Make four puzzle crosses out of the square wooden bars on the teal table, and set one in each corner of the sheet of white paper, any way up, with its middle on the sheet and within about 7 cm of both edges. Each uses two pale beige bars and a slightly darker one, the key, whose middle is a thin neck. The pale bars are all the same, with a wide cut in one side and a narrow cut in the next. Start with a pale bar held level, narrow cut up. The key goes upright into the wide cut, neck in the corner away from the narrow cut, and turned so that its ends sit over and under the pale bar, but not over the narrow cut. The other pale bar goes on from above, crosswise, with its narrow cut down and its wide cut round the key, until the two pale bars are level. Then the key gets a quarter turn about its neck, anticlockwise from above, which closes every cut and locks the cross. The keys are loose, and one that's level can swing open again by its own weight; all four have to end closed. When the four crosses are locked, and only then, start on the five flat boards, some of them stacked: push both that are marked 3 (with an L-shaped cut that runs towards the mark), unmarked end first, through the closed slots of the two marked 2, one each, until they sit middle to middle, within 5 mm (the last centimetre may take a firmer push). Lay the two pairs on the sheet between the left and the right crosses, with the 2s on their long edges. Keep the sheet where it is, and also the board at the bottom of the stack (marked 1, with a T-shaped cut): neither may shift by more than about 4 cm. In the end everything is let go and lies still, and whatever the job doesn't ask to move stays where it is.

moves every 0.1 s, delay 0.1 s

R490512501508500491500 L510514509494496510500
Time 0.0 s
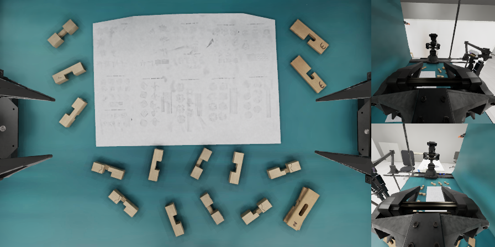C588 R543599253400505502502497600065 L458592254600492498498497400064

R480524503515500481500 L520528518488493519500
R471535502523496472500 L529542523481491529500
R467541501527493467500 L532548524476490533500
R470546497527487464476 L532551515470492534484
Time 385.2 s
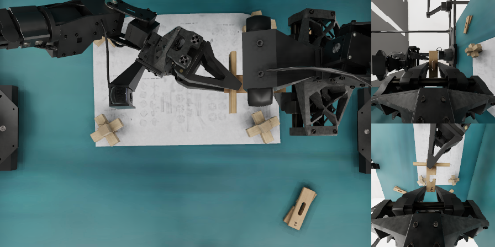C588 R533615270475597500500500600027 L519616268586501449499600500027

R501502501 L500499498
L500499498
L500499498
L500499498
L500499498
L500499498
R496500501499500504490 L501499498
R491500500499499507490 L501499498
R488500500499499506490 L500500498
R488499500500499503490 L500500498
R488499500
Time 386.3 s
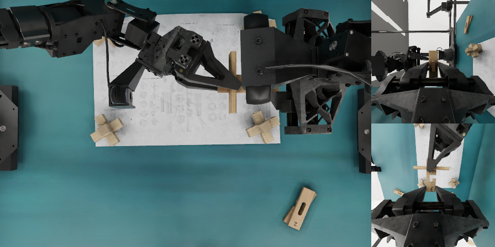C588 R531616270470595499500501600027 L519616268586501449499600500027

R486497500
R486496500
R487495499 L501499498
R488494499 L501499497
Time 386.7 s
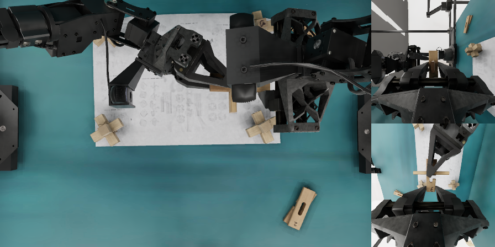C588 R527617270471596499500501600027 L519616269586501449499600500027

R488494498 L501499498
R489493498500499503490 L501499497
R489493497500500504490 L502498496
R490492497500500504490 L502498497
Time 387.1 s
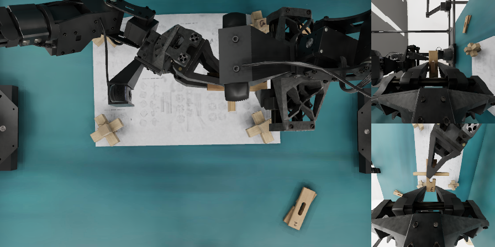C588 R527617271472596499499501600027 L518616269586501449499600501027

R491492497500500504490 L502498497
R492492497501500504490 L502498497
R492493497501500504490 L502498497
R492493497501499503490 L502498496
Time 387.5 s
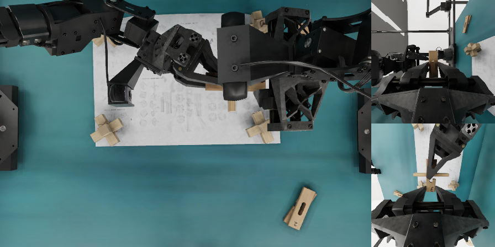C588 R526617271472596499500501600027 L518616269586501449499600500027

R493493497500499503490 L502498497
R495494498 L502498496
R497495498 L501499497
R499496500
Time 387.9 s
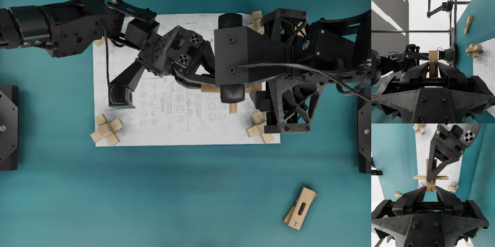C588 R524616270470595498499501600027 L519615268586500449500600499027

R500496501
R500497501
R500498501
R500498501
L500502500
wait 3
L500501500500500500517
L500501500500500500517
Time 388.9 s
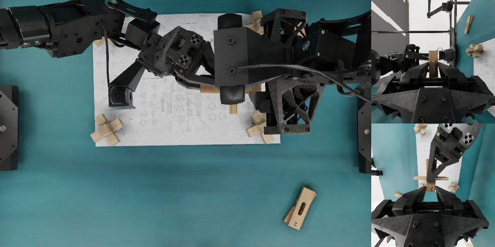C588 R524616270469595499499501600027 L519615268586500448500600500028

L483501509500500500515
R502501500 L467500517
R502502501 L446497527
R502502501 L434495533
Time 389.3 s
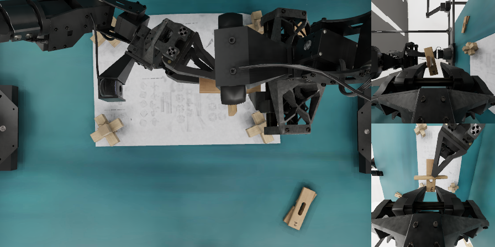C588 R524615270468595499499501600027 L512616273586501449499600500043

R501502501 L457491493500507498514
R501502501 L485489451500514498514
R514493501 L508487417500518499509
R528484501 L515486409500519498500
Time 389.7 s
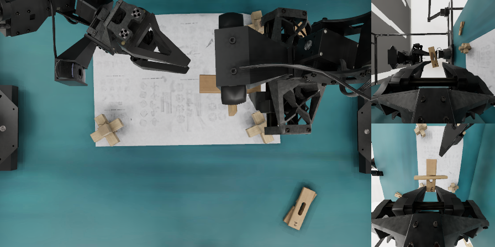C588 R524615270468595499499501600027 L500614272582501443500600501056

R529506510500504500490 L527479430500512496500
R523534521500508500490 L537473451500505495500
R508557528500510500490 L539471481500498494500
R497566529501511501490 L535478501499495495500
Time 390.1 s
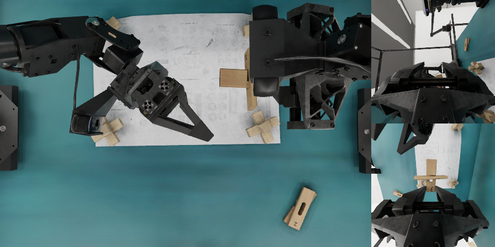C588 R532618273466594501503500600027 L509607249574498433506600504056

R482568529500510500490 L521488507498496497500
R472567530500509500490 L510495503
R464562531500508499490 L504499499
R460559531499508499490 L503500498
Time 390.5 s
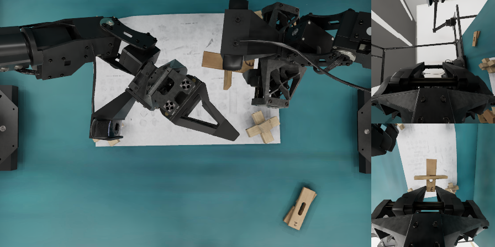C588 R523641284465593506515499599027 L515602250577495437509599504056

R457555531500508500490 L502500497
R456555531500507501490 L502500498
R470553523500505501490 L501500498
R482550516500504501490 L500499498
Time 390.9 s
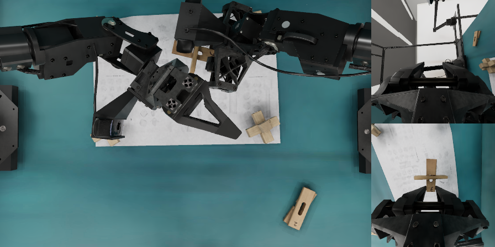C588 R509660293465593508522500598027 L516603251578495437509600503056

R492534509 L500499497
R497520506 L500500498
R500511504
R501509504
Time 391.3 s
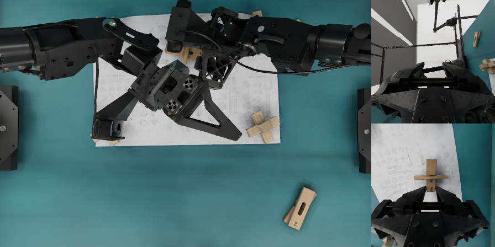C588 R507668294464593509523500597027 L516602250577495437509600502056

R502508503
R502508503
R503507503
R503506503
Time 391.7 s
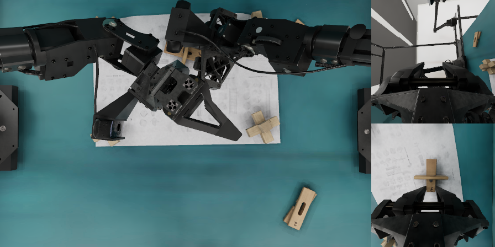C588 R507670294464593509524500597027 L516602250577495437509600502056

R503504503
R503505503
R503504503
R503504503
R503502503
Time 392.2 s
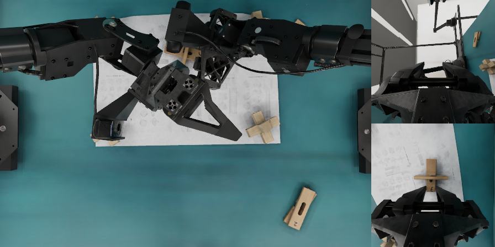C588 R507671295464593509524500597027 L516602250577495437509600502056

R502502501
R502502500
R502502499
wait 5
R501500500500500499516
R501500500500500499516
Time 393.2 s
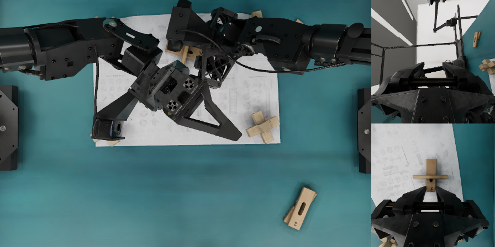C588 R507671295464593509524500597028 L516603250577495437509600502056

R500500500500500500514
hold
hold
hold
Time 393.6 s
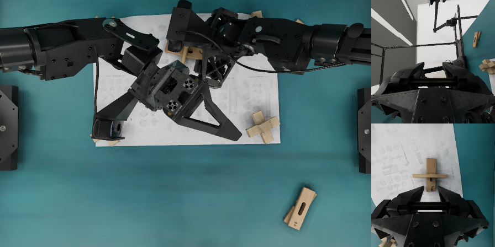C588 R508671295465593509524500597042 L516603250577495437509600502056

hold
R504480499
R509460498
R523438491502498503500
R535429486503496505500
R547434475504493507506
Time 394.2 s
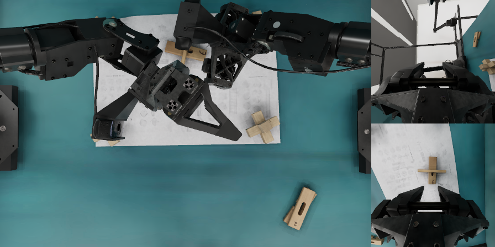C588 R513659293464593509523499597042 L516603250577495437509600502056

R553443468505491508506
R549457451505485508500
R542468436505478507500
R534479422504471506500 L502509514500497502500
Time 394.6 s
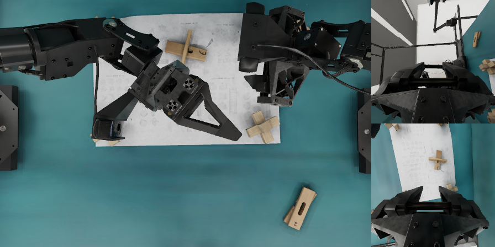C588 R530640281454588510510494599048 L516603250577495437509600502056

R531485418504468505500 L505517528499494504500
R531491418503465505500 L506526545498491505500
R533495418503463505500 L505530556498489506500
R537499421503462504500 L503526549498490505500
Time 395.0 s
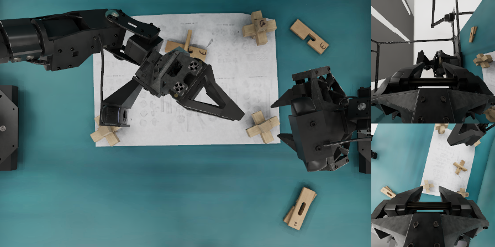C588 R541633249446584492466487593048 L518610262582498443503600501056

R542503423503460503500 L501520539498492504500
R548513428504458499500 L500511520499496502500
R552522434505458496500 L500505509
R545543451508465486500 L500501503
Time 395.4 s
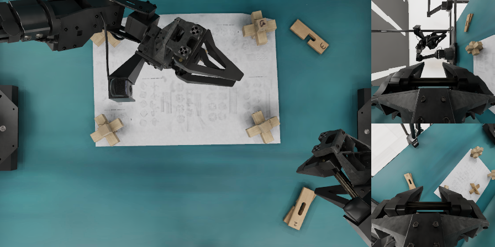C588 R554635227451583473430482569048 L519615271586500449500600500056

R537559467512472478500
R524563486513483475500
R518558496512490476500
R509535500507495485500
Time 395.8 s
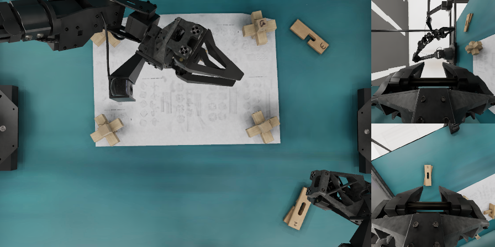C588 R566655216485595474409497541048 L519616271586500449500600500056

R503515499503498493500
R499503497
R498500497
R499501497
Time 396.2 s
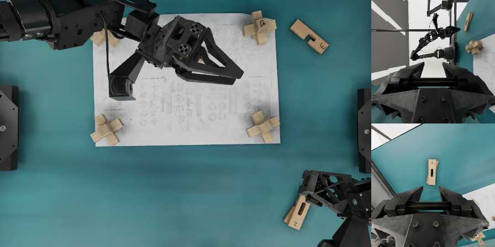C588 R567659217490597476408500540048 L519615272586500449500600500056

R498500497
R499501498
hold
hold
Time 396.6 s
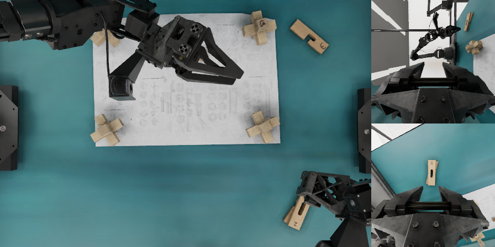C588 R567659216491597476408501540048 L519615272586500449500600500056

hold
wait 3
R499508499500501500500
R498517498500502500500
R500523499
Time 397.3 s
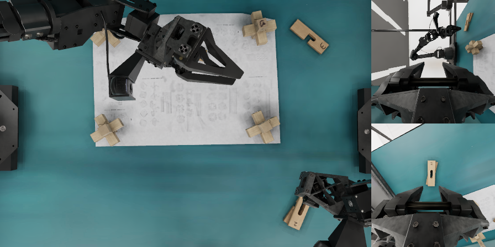C588 R565661215490597476409501541048 L519615272586500449500600500056

R503524501
R505522502
R505520503
R505516503
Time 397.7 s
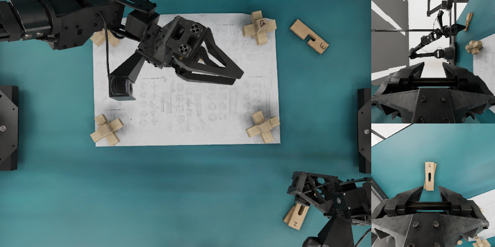C588 R565667215489596476409500541048 L519615272586500449500600500056

R506513504
R506509504
R506506504
R507505504
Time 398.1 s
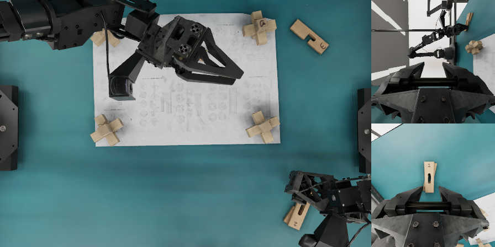C588 R565670215489596476409500542048 L519615272586500449500600500056

R507504504
R506504504
R506503504
R505503503
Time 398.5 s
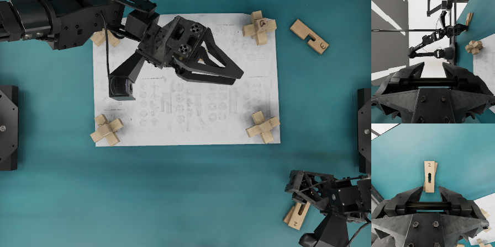C588 R565670215490597476409501542048 L519615272586500449500600500056

R502501502
hold
hold
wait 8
R500500500500500500460
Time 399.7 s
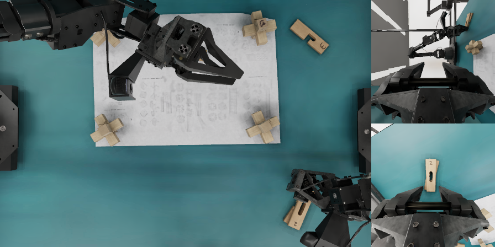C588 R566671216491597476409501541048 L519615272586500449500600500056

R500500500500500501460
R500500500500500500467
R499500499500500500474
R500500499500501500474
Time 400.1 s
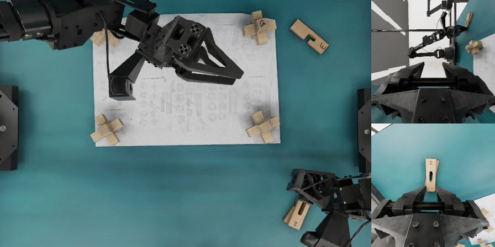C588 R566671216490597477409501541028 L519615272586500449500600500056

R499500499500500500474
R499496499
R499493499
R495488501
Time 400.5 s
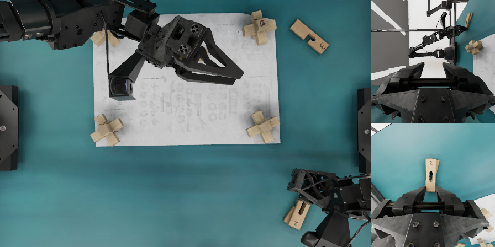C588 R567670216491597477409501541028 L519615272586500449500600500056

R490485502
R482486504
R476487506
R481492505
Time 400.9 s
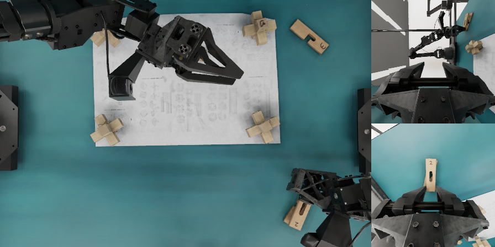C588 R565667217492597477408502540028 L519615272586500449500600500056

R489496502
R495498500
R496499499
R495499499
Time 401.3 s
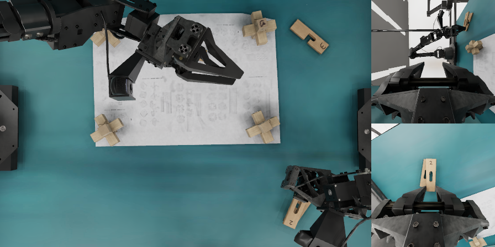C588 R562666218491597477409501541028 L519615272586500449500600500056

R495499499
R496499500
R497499500
hold
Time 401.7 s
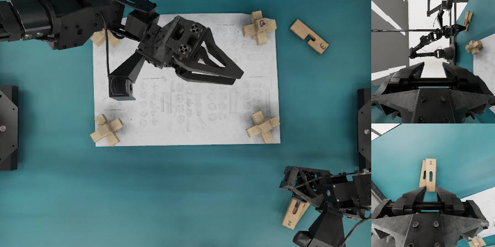C588 R561665218491597476409501541028 L519615272586500449500600500056

hold
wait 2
R497487502498508503490
R492473503496515505490
R485469506491528510490
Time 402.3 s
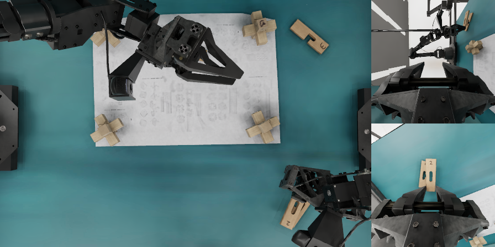C588 R560662218486596476413500549028 L519615272586500449500600500056

R480474510487538513490
R479479514483542514490
R480482516481542514490
R481482519479542514490
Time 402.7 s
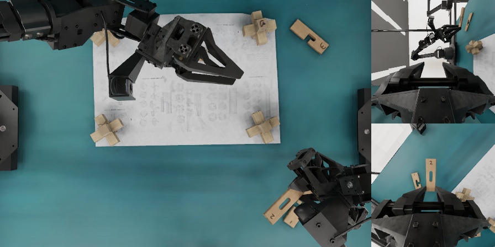C588 R552653222458587473446501584027 L519615272586500449500600500056

R482480520477541515490
R483479522475539515490
R483478524474538515490
R483477527472537515490
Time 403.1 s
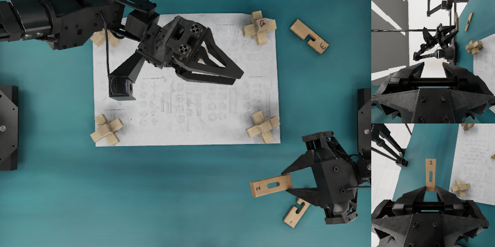C588 R545645229431569477491523597027 L519615272586500449500600500056

R483476529470537515490
R483474530469535516490
R483474532469533517490
R484473533468530518490
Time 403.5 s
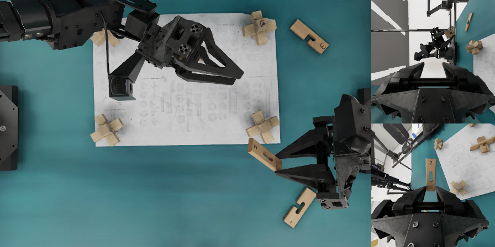C588 R539637238414549489522556580027 L519615272586500449500600500056

R485472534468528519490
R487472535468526521490
R488471536467525522490
R489472536468522523490
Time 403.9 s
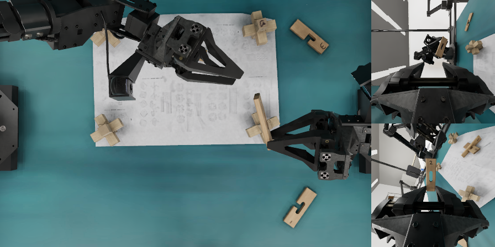C588 R532624252403522510524592532027 L519615272586500449500600500056

R490472536469520524490
R485479526479514519490
R479484516487508514490
R484492506495503507490
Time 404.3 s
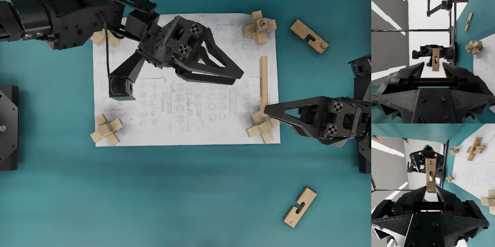C588 R528617262404504526504600500027 L519615272586500449500600500056

R492496501499501503490
R498497499
R499498498
R499497497
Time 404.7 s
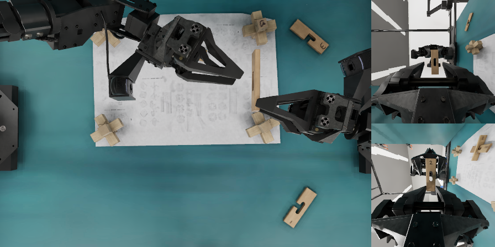C588 R526617263404502528502600498027 L519615272586500449500600500056

R499497497
R499498497
R500499498
R500499498
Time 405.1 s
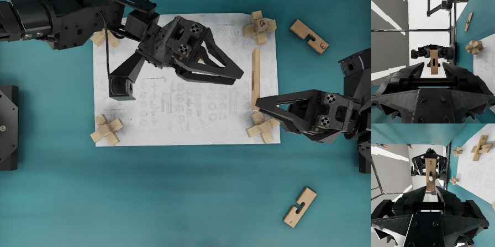C588 R526616263404502528501600498027 L519615272586500449500600500056

R500500498
hold
hold
hold
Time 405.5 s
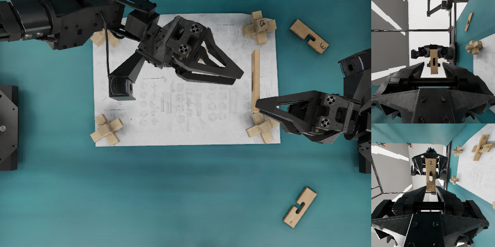C588 R526616263404501527501600499027 L519615272586500449500600500056

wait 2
R498499499501498501490
R496499499502497502490
R492499501502498502490
R490500504
R488499504
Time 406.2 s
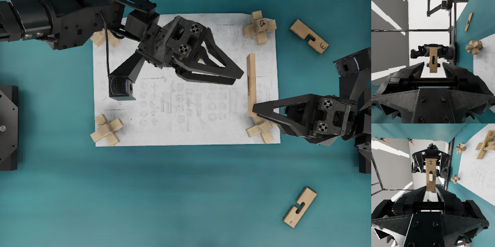C588 R524616261403499523499600502027 L519615272586500449500600500056

R488500504
R488500505
R488499505
R490499505
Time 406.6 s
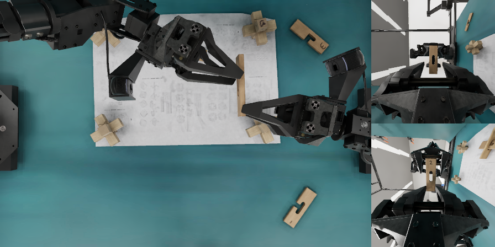C588 R520615261403499523499600502027 L519615272586500449500600500056

R492500505
R495500504
R497500505
R499500505 L500500500500500500460
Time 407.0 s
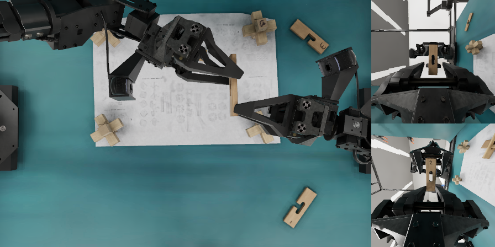C588 R517615261403499523499600502027 L519615272586500449500600500056

R499500505 L500499500500500500460
R499500505 L500500500500500500460
R500499505 L500500499500500500474
R500499504 L500500499500500500474
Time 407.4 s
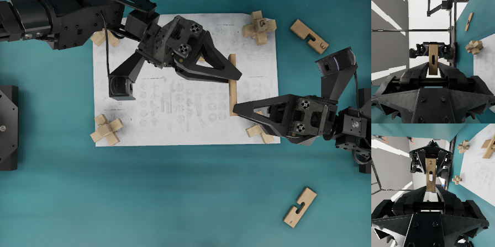C588 R517615261403499523499600502027 L519615272586500449500600500027

R500500504 L500500500500500500474
R500500503
R500500503
R500500502
R500499502
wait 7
L500500498
L500500498
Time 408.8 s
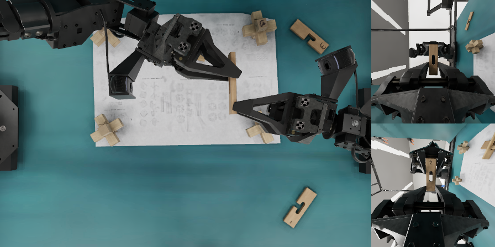C588 R517615262403499524499600502027 L519615273586500450500600500027

hold
R500500500500500500518
R500500500500500500518
R500500500500500500515
R500500496 L500500503
R500500495 L499500506
